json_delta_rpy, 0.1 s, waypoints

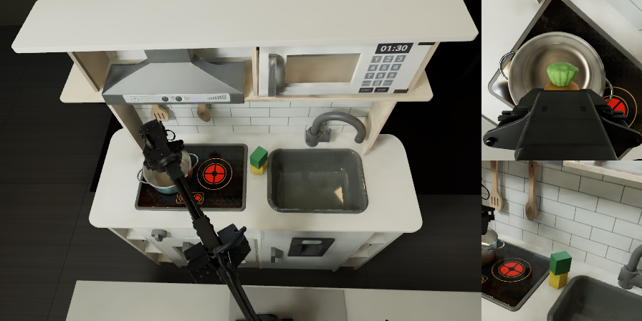R 375 212 147, 12 9 -99, 58 -82 0, 37. Camera 0 -1 797, 49 5 -87, -1 -100 -7

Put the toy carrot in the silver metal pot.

{"arm": {"position": {"x": 3.7, "y": 7.6, "z": -15.1}, "rotation": {"roll": -0.3, "pitch": 1.2, "yaw": 0.9}, "grip": 0.00}}
